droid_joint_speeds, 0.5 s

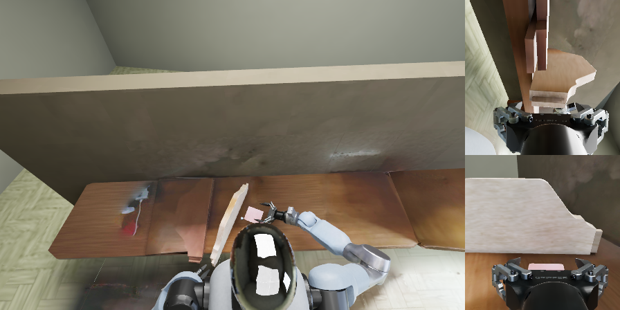R joints -33 41 -33 79 41 13 -30, 477 -78 74, 39 84 -38, 91 -41 1, 103. L joints 96 -48 -7 -73 -95 17 70, 191 205 43, 69 -72 2, 2 5 100, 103. Camera -85 52 1346, 62 0 -79, -3 -100 -2

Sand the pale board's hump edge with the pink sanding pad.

[-0.01, -0.07, 0.02, 0.07, 0.03, -0.02, 0.00, 0.00, 0.05, -0.02, -0.06, 0.02, 0.05, 0.02, 0.05, 0.00]
